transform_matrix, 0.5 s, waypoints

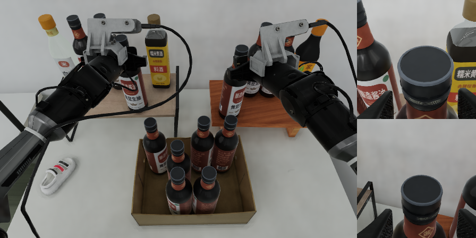R 446 -144 358, 90 21 -37, 24 -97 2, 50. L 473 159 362, 92 -2 -38, -3 -100 -1, 51. Camera -1 -3 708, 61 4 -79, 2 -100 -4
right matrix: 0.358 0.237 0.903 0.446 0.105 -0.971 0.213 -0.144 0.928 0.019 -0.373 0.358; gripper: 0.050
left matrix: 0.382 -0.028 0.924 0.473 -0.024 -1.000 -0.020 0.159 0.924 -0.015 -0.383 0.362; gripper: 0.051

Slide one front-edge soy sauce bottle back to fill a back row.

right matrix: 0.347 0.506 0.789 0.463 0.127 -0.859 0.495 -0.134 0.929 -0.072 -0.363 0.351; gripper: 0.051
left matrix: 0.341 -0.081 0.936 0.483 0.003 -0.996 -0.087 0.155 0.940 0.032 -0.340 0.370; gripper: 0.013
